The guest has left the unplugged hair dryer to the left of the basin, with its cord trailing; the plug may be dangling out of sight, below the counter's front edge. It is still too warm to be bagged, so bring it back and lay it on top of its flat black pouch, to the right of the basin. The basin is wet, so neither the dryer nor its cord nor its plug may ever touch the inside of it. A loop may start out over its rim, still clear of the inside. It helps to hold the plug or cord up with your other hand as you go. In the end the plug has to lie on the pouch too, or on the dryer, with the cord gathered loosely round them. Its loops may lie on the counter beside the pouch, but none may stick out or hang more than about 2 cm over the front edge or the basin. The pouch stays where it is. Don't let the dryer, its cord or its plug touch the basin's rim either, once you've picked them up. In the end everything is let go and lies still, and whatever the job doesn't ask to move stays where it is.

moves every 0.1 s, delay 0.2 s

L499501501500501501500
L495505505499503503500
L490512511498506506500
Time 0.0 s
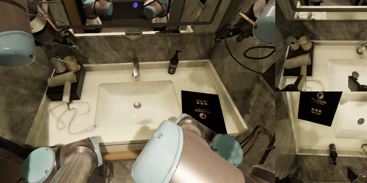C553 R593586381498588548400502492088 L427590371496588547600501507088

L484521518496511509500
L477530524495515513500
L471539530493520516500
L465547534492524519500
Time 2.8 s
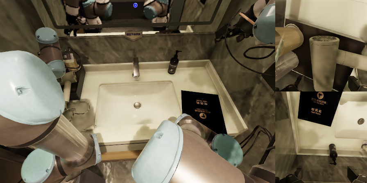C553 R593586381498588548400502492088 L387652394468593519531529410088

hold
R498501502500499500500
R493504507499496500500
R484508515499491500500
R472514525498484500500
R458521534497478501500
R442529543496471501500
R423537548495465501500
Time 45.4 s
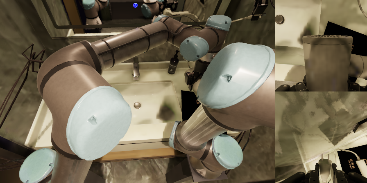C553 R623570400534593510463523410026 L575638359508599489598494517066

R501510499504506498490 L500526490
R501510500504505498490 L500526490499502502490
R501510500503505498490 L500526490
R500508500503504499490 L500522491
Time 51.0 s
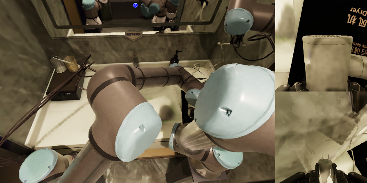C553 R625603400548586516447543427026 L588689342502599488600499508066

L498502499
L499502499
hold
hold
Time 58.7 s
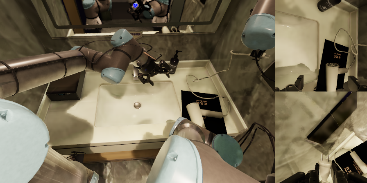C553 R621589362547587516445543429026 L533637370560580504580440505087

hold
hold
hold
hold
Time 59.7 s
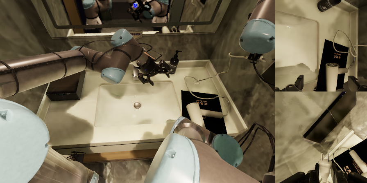C553 R621596363544588516442542430026 L533636370560580504580440505087

R502631514504509517490
R494635505504510518490
R492607501503508514490
R486608495504509515490
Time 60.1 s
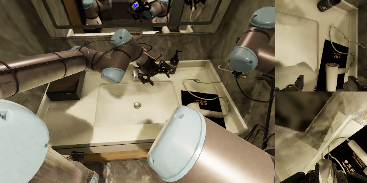C553 R624627370533593516432535435026 L533636370560580504580440505087

R482596491503508514490
R482579490503507511490
R486556492502505508490
R491534495501503505490
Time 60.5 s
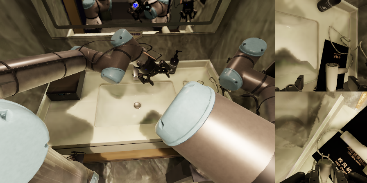C553 R621653369522596516424527441026 L533636370560580504580440505087

R495518497501502503490
R498508499
R499503499
hold
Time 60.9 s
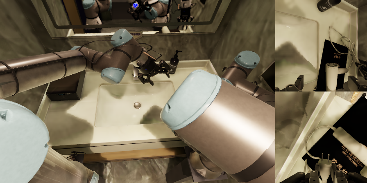C553 R618664367517597517421524444026 L533636370560580504580440505087

hold
hold
hold
hold
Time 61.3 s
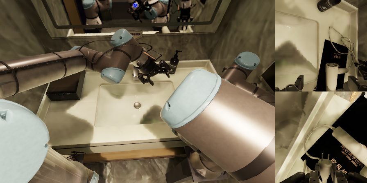C553 R618665367517597517420523445026 L533636370560580504580440505087

R496502501499496501490
R492504501499493503490
R488509501498490505490
R486513501497487507490
R485516501497486508490
R487516500497487507490
R489518500497487507490
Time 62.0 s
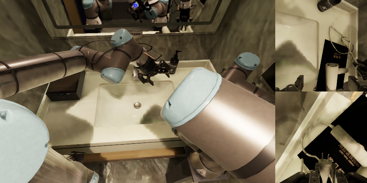C553 R616666367512598517424520439026 L533636370560580504580440505087

R491519500498488506490
R492522500498488506490
R492524500498488507490
R493521500498490506490
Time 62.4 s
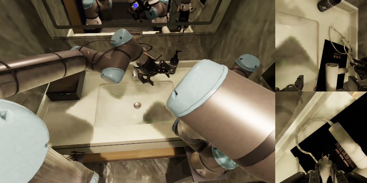C553 R613670367505599515430514430026 L533636370560580504580440505087

R495521500498490505490
R496520500498491505490
R497520500498492504490
R498520500498492504490
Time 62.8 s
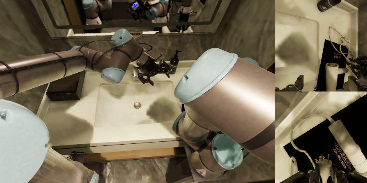C553 R611675367499599514436510424026 L533636370560580504580440505087

R499519500498493504490
R499518500499494503490
R499516500499494503490
R499514500499495503490
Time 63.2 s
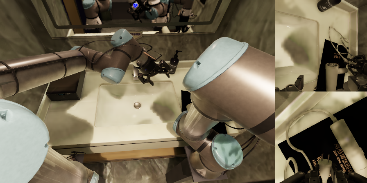C553 R611680367495599512440506420026 L533636370560580504580440505087

R499511500499496502490
R499510500499497502490
R499509500499497502490
R500509500
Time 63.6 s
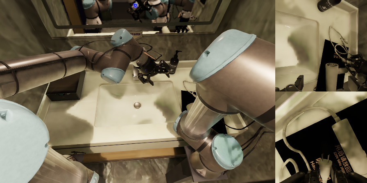C553 R611683367492599511444504418026 L533636370560580504580440505087

R500509500
R500508500
R500508500500498501490
R500507499
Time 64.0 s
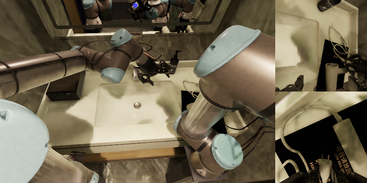C553 R611685367491599510445503416026 L533636370560580504580440505087

R500507499
R500506499
R499505500
R499505500499499501490
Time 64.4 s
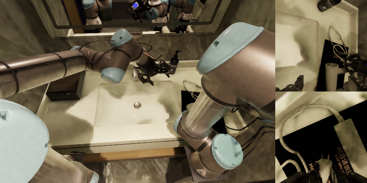C553 R611687367490599510446503416026 L533636370560580504580440505087

R499505500
R499505500
R500505500500498501490
R500504501
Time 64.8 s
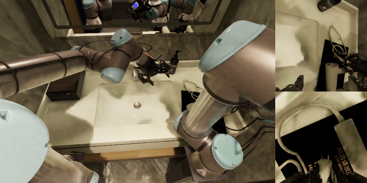C553 R611688367489599510446502416026 L533636370560580504580440505087

R500504501
R500504500
R500505500
R500504500
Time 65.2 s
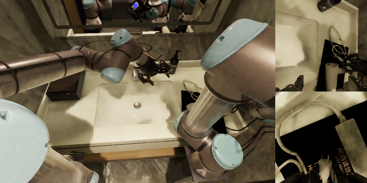C553 R611689367489599509447502415026 L533636370560580504580440505087

R500503500
hold
hold
hold
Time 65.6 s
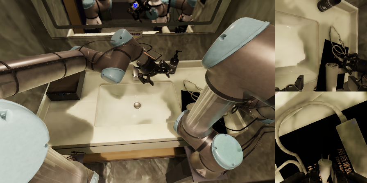C553 R611690367489599510448502415026 L533636370560580504580440505087

R499501499499499501519
R499501499499498501519
R499491499499498501519
R499481500499499500519
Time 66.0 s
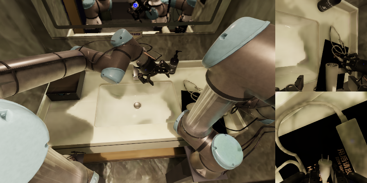C553 R611690367488599509448502415026 L533636370560580504580440505087

R499465500499499500518
R499451500
R497435501
R495424502
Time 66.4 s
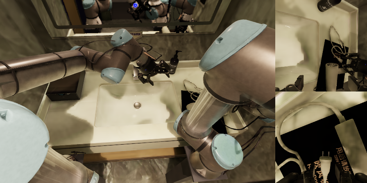C553 R610687367487599508449501414045 L533636370560580504580440505087

R490415504
R486411505
R488430504
R486435506
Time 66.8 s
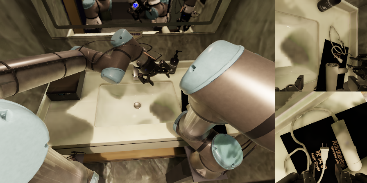C553 R609670368487599508449500414045 L533636370560580504580440505087

R484439507
R484445507
R485450507
R488464505
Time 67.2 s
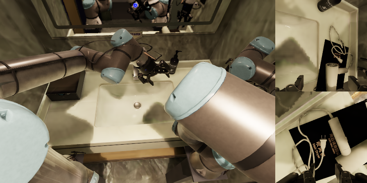C553 R606654369487599508449500414045 L533636370560580504580440505087

R492476504
R495486502
R497493502
R499496501
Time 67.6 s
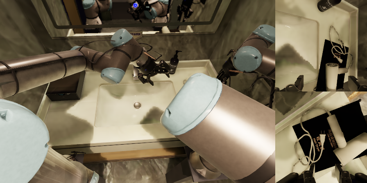C553 R603644370487599507449500414045 L533636370560580504580440505087

R499498501
hold
hold
hold
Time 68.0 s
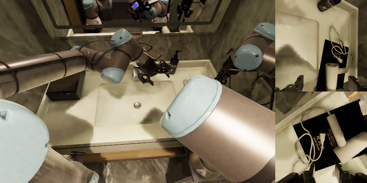C553 R603643370487599508449500414045 L533636370560580504580440505087

hold
hold
hold
hold
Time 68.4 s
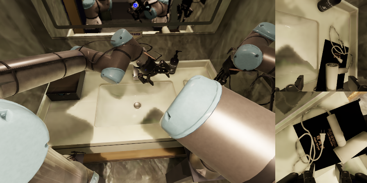C553 R603643371488599508449500414045 L533636370560580504580440505087

hold
hold
hold
hold
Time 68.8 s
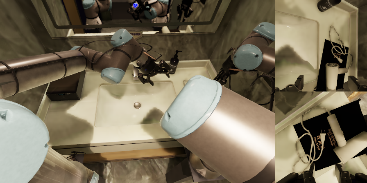C553 R603643371488599508449501414045 L533636370560580504580440505087

hold
hold
hold
hold
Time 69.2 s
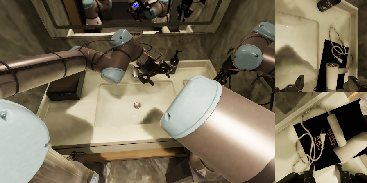C553 R603643371488599508449501414045 L533636370560580504580440505087

done
